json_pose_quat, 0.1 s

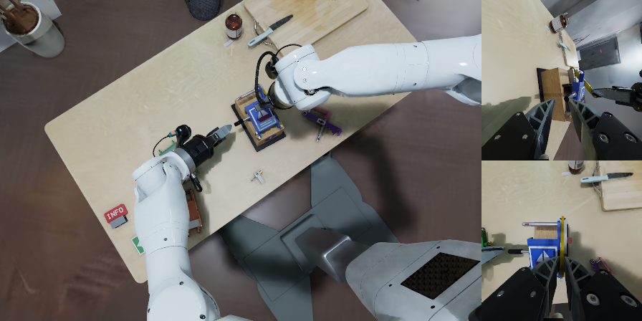R 496 -19 157, 23 -1 -97, -5 -100 0, 6. L 515 123 106, 20 -89 -42, -16 -45 88, 22. Camera 304 207 903, 14 -9 -99, -52 -85 0
{"right": {"position": [0.496, -0.019, 0.157], "rotation": [0.004, 0.993, -0.027, 0.113], "gripper": 0.006}, "left": {"position": [0.515, 0.123, 0.106], "rotation": [0.524, 0.842, -0.015, 0.129], "gripper": 0.022}}

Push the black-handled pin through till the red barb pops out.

{"right": {"position": [0.493, -0.019, 0.159], "rotation": [0.004, 0.993, -0.027, 0.116], "gripper": 0.000}, "left": {"position": [0.514, 0.123, 0.106], "rotation": [0.523, 0.842, -0.015, 0.128], "gripper": 0.023}}
